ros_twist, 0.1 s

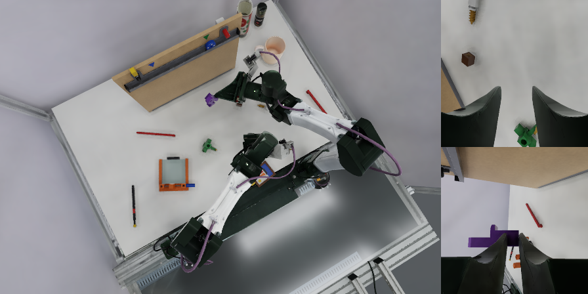R 411 -83 199, 73 65 -20, 7 -36 -93, 14. L 221 -124 91, 28 -53 -80, -83 28 -48, 40. Camera 166 55 958, 10 -6 -99, -49 -87 1

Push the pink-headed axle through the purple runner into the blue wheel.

right_twist: {linear: {x: 0.068, y: -0.069, z: 0.031}, angular: {x: 0.41, y: 0.02, z: -0.27}}
right_gripper: {position: 0.000}
left_twist: {linear: {x: -0.038, y: -0.056, z: -0.032}, angular: {x: -0.23, y: 0.37, z: -0.15}}
left_gripper: {position: 0.039}
